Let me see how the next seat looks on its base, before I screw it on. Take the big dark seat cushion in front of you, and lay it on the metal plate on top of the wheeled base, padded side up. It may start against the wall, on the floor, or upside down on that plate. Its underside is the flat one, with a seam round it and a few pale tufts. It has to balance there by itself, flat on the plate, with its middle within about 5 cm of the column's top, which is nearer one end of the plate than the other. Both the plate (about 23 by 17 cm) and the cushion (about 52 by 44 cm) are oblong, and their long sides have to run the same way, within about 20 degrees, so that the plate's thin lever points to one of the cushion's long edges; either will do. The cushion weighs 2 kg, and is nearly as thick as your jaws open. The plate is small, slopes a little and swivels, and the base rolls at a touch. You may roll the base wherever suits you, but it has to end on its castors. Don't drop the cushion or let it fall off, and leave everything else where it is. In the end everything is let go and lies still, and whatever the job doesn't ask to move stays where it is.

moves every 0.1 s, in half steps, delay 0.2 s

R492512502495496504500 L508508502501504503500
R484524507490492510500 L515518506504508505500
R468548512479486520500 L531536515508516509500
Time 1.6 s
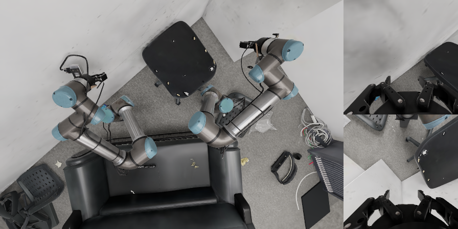C597 R622702334493588547400496492088 L399700285495589545600501510087

R453566517472480530500 L546550521513522514500
R436590524461472540500 L564566534522532522500
R423606527455466548500 L581578543529540526500
R414618530449462554500 L600590554538546531500
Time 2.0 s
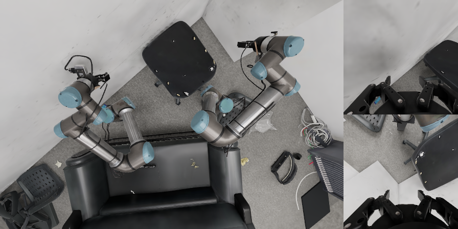C597 R619707335484590540401489487088 L402703287495588548600504504087

R407624530445460556500 L615596560546552533500
R410622530445460556500 L629604561549554535500
R413620529448462556500 L639608555553556537500
R421610526453464551500 L640612540552556538500
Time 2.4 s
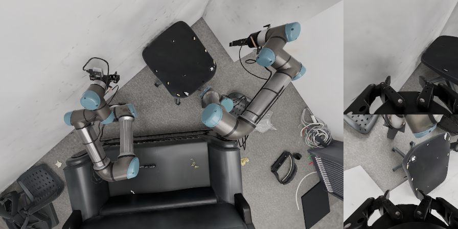C597 R609720339461590517409465478088 L413714294494579561598517487087

R426602525456468546500 L639616526550556542500
R434592523461472540500 L630618506546556544500
R443584520465474538500 L621620490543554550500
R449574517467478534500 L610618477539554552500
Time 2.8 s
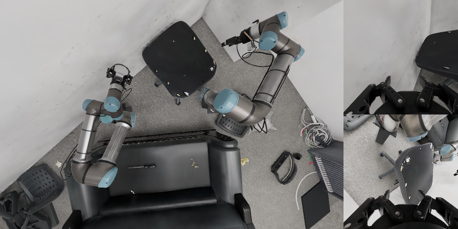C597 R599734342441580491423441475088 L429727301499564577588537470087

R454568516471478532500 L599616466538552556500
R457562515472480530500 L592608463536552559500
R459558516472480530500 L588602462536552562500
R459558516472478530500 L592596467538550563500
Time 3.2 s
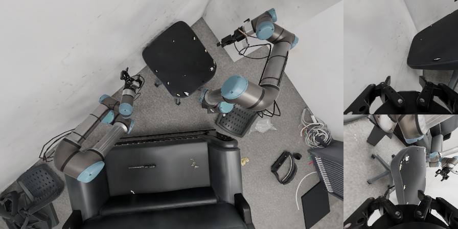C597 R593744344432569474435427477088 L443741300506550586569561461087

R457558515471478532500 L596592472541550562500
R454562516468476532500 L605592481545550558500
R452568516467476534500 L612594485550548554500
R451572518467476534500 L612592489553544544500
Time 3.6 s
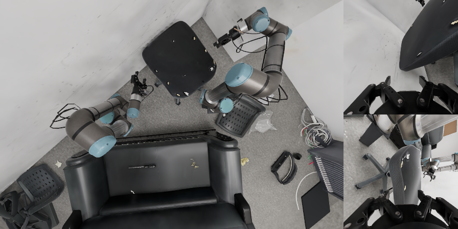C597 R588751346427556460447417481088 L455753296513538591542581460087

R451574518467476534500 L606592491554538535500
R457566515472478530500 L586580491548530525500
R464558512476482526500 L568568490541524516500
R474542509483488518500 L544548491529516510500
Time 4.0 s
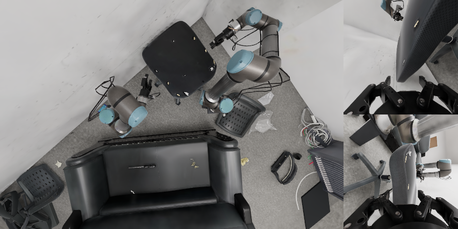C597 R582759348425539446461409488088 L469763296525522594518595473087

R484528505489492512500 L526530491519510504500
R491516504494496506500 L514518496511506501500
R495508502 L506508497
R497504501 L503504499
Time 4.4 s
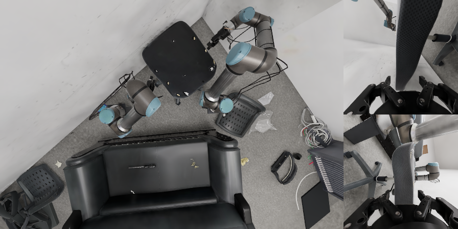C597 R579765349426528439470405493088 L475770295532511594511598485087

hold
hold
hold
hold
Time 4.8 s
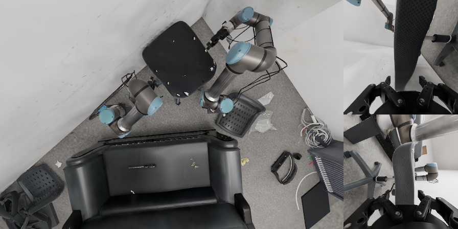C597 R578765349426527438470405494088 L476771294533509594511599487087

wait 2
R492502493499502502500 L509502505500506500500
R486504488498502503500 L516502512500512500500
R470508476491506511500 L531506522503524499500
R458512465486510520500 L542510531505534498500
R447510459482512524500 L550508537508544498500
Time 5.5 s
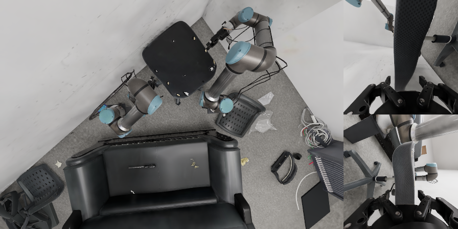C597 R578766349425526439471404495088 L477771295535509593511599487087

R443508454477516528500 L554504542509550496500
R441506453483516522500 L556502543509552496500
R441504453487516515500 L556500543507554495500
R449502460492512509500 L547498535506548497500
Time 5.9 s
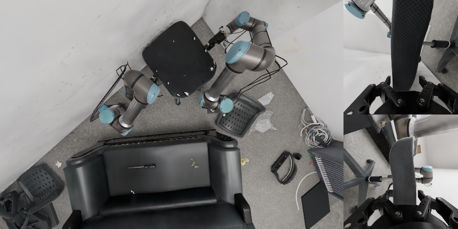C597 R572767344421515441480402502088 L482772300550506586510599487087

R459500467497510505500 L539498529505540496500
R472500477499506502500 L526498519504528497500
R481500485 L516500512503518499500
R489500491 L509502508500510500500
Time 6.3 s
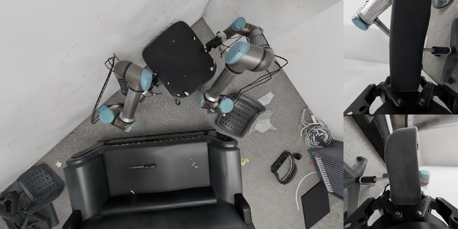C597 R566767339417508445485401507088 L488772304566503575509599488087

R494498494 L505502503
R495498497500500500460 L503502502500502500460
R497498498500500500460 L502500501500500500460
R498500499500500500460 L502498501500500500460
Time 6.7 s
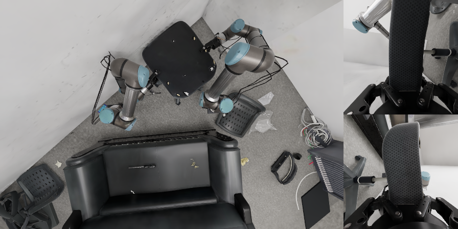C597 R564767338416508446486401508088 L490772305571502571509599488087

hold
R500500500500500500460 L502500501500500500460
R503500499500500500460 L495498497500500500460
R503500499500500500460 L495498497500500500460
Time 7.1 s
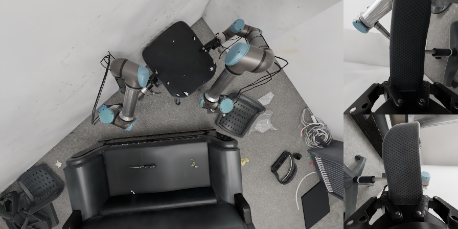C597 R564767338416508446486401508079 L490771306571502571509599489075

R503500499500500500460 L495498497500500500460
L497498498500500500460
hold
hold
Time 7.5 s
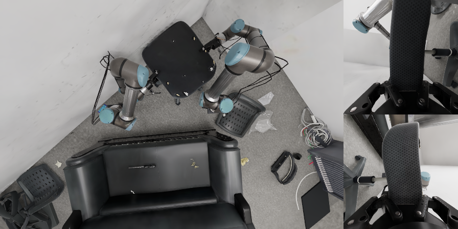C597 R564767338416508446486401508078 L490771306571502570509599489073

hold
R502484501 L498484499498500499490
R502468501497500498490 L497470496497500498490
R498434499489500491490 L496444495489500491490
R497404498483500486490 L497424494481500485490
R493370496471502474490 L495400488471500474490
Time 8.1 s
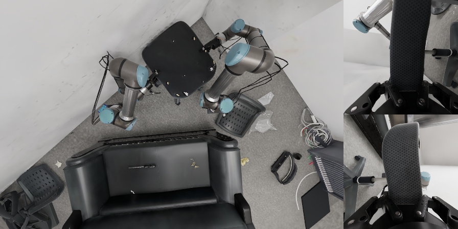C597 R564766338416508446485401508077 L489770305571502570509599488072

R490346494461502467490 L494386485461500467490
R488326493454502460490 L495374481454502460490
R486316492448502454490 L497368477448502454490
R483310493444502452490 L497364473444502452490
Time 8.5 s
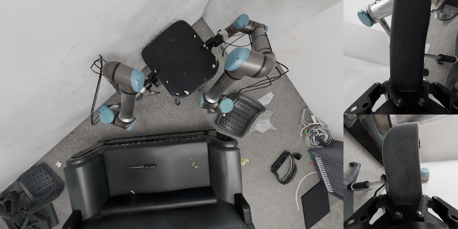C597 R563752337417510446477405519077 L489759304571504570518596477072

R482308492441502450490 L499362469442502449490
R481306494439504449490 L503360467440502448490
R479304493438504447490 L504358465438504447490
R478306494436504446490 L507356463436504446490
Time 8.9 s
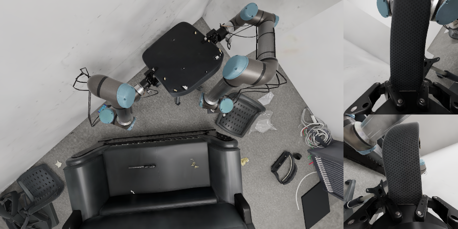C597 R561730337418513444459418540077 L489743302573505568535583456072

R478306494435504445490 L509352459435504445490
R478312494433504444490 L511354456433506444490
R480316495433504444490 L514354455433506444490
R480330495430506445490 L516360452433506444490
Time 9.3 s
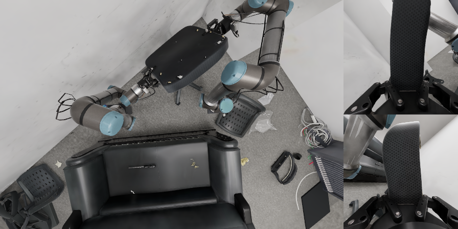C597 R558707336421516441444442559077 L489726298575507566551558436072

R481344496430506445490 L519368451430506445490
R483374497430506445490 L521388450430506445490
R485400498429506446490 L524408449430506445490
R488450500429506446490 L526448450430506445490
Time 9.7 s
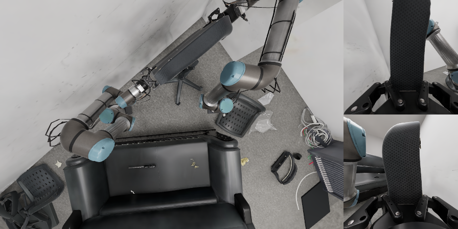C597 R556686336423517438436475573077 L491710293578507562559525423072

R489492503429504446490 L528484451430506445490
R491552508429504446490 L529536457431506447490
R493600512428504448490 L529576461431504447490
R493640517430502449490 L528610467433504448490
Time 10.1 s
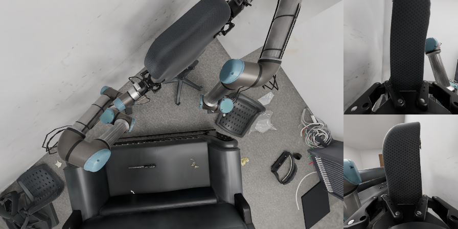C597 R554678336425516435437512576077 L494703287581506558559488420072

R493666521432502450490 L527630472433502451490
R491678525433500451490 L524640477435502452490
R491686527435500452490 L522644481437500453490
R490688529435500452490 L521642487437500453490
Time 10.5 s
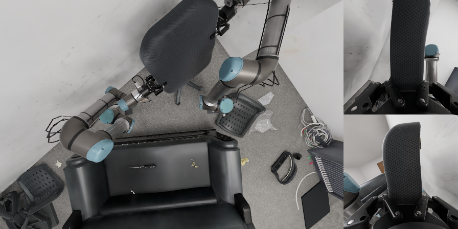C597 R554693338427512432444546569077 L498714283583505555551453428072

R491690532433500451490 L522640489436500450490
R491688532432500450490 L519632495434500449490
R492684535430500449490 L519626499434500447490
R494676536430500449490 L519614504432500446490
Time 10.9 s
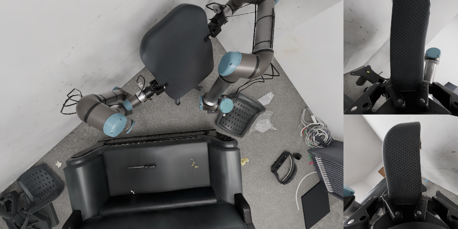C597 R553715342429508430456573552077 L500732282584504554539427444072

R494670536429498446490 L517604507432498446490
R496660535429498446490 L516592512432498446490
R497652533429498446490 L514582515432498446490
R498638531434498449490 L512572516437500449490
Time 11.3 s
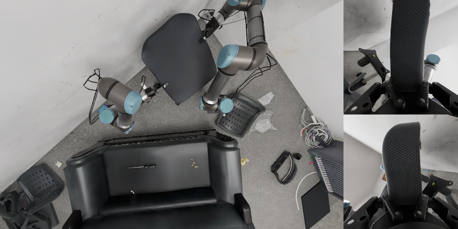C597 R552737346431503428475593528077 L503746283584500554521407468072

R500624528440498452490 L510562519442500451490
R502604522453498462490 L507554516455500461490
R502588517463498472490 L505550512464500470490
R501562510476500482490 L502534508479500481490
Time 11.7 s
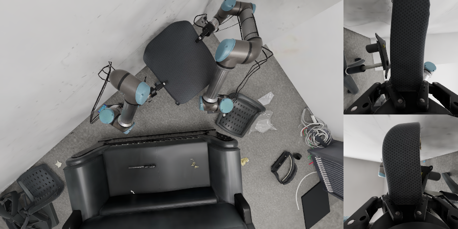C597 R552754350431498428496600501078 L504755284584497555500400495072

R501540507485500489490 L502522505488500489490
R501522503491500495490 L501512503494500494490
R499512502 L502504501
R499506502
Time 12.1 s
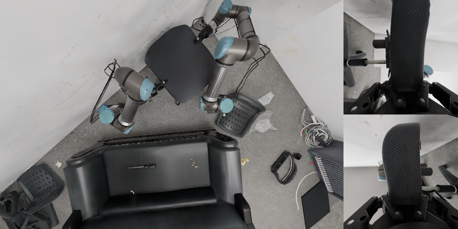C597 R552762352431496428505599489078 L505760286583496555491401507072

hold
hold
hold
hold
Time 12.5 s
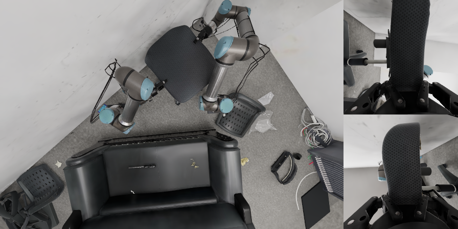C597 R552763352431495428506599488078 L505761286583496555490401508072

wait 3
R500500500 L498502499
R500502500 L498504499
R500504500 L498506499
R500500500 L500500500
hold
hold
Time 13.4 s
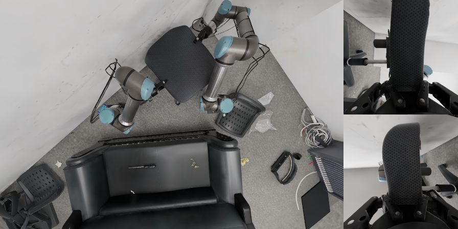C597 R552763352431495428506599487078 L505761286583495555490401507072

hold
R500502500 L500504500
R500508500 L500508500
R500514500 L500514500
R500520500 L500520500
R500524500 L500524500
R500524500 L498524499
R501522498 L498522499
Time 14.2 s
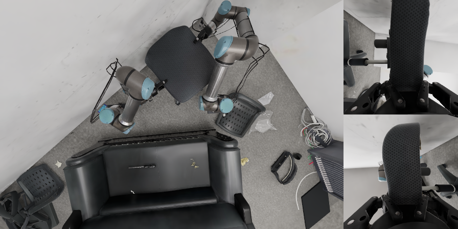C597 R552765352431495428506599487078 L505762286583495555490401507072

R501518498 L498518499
R501516498 L499514497
R501512498 L501512498
R500510500 L501510498
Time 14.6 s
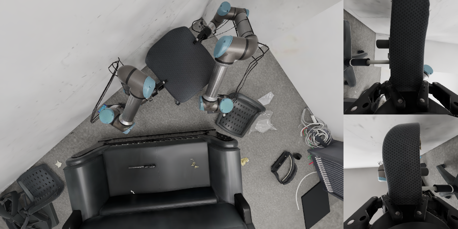C597 R552767352431495428506599488078 L505765286583495555490401507072

R500506500 L500506500
R500504500 L500504500
R500504500
hold
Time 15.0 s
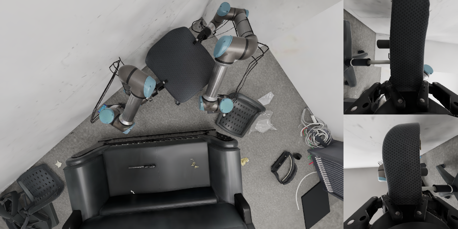C597 R552768352431495428506599488078 L505766286583495555489401507072

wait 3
R501502498502500501514 L501504498502500501516
R501502498503500502510 L501504498503500504516
R501500498503500502510 L503504499503500504516
R501500498503500502510 L503502499503500504516
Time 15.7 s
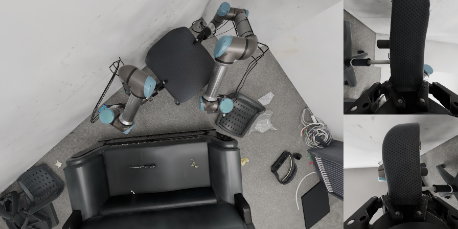C597 R552768352431495428505599488078 L505766286583495555490401507072

R507500504503502502510 L497502494501496503516
R513500510 L490500490501490503500
R523502520506506497500 L477500480499482502500
R533504528509510492500 L467498472498472503500
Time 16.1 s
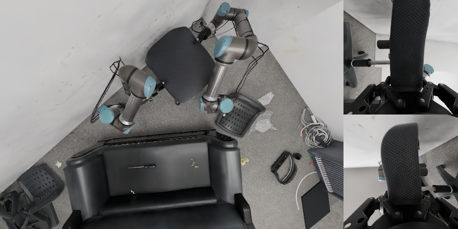C597 R552768352431495428505599488087 L505767286583496556491401506088

R537506532517510482500 L463500468494470506500
R538504535523510472500 L460500466490468510500
R537504532529508466500 L460498468485472514500
R535502531532506460500 L464498470481474517500
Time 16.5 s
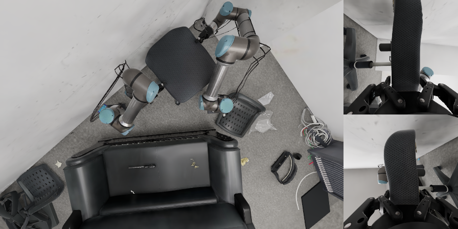C597 R556769355429499430507599492087 L502767283577498563492400506088

R533500530533504457500 L466496471476476518500
R532498529532504456500 L466494471473476519500
R534494533532504456500 L464490470469476522500
R535490536529506457500 L460486468467474523500
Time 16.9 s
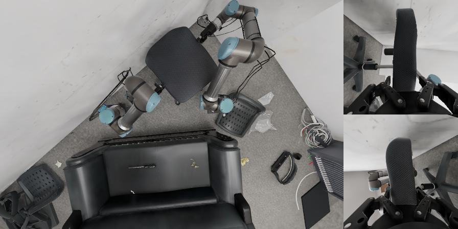C597 R560769359428519433523597503087 L497767280569508572498401513088

R535478540524508465500 L458474469468474521500
R534466542517510473500 L456462468471472518500
R526460535512508484500 L464458475480476512500
R519460527508506491500 L470456481488482509500
